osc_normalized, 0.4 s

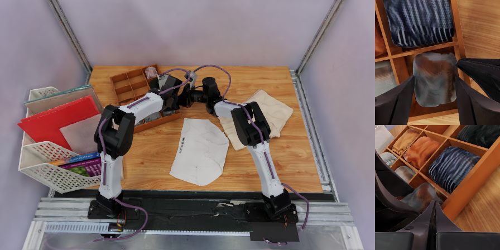R 492 88 66, 25 95 -17, 84 -30 -46, 0. L 463 120 57, 63 12 -77, 18 -98 0, 48. Camera -173 6 958, 51 2 -86, 2 -100 -1

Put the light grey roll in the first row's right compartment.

[-0.004, 0.000, 0.004, 0.000, 0.000, 0.000, 1.00, 0.001, 0.002, 0.113, 0.020, -0.042, -0.003, -0.39]
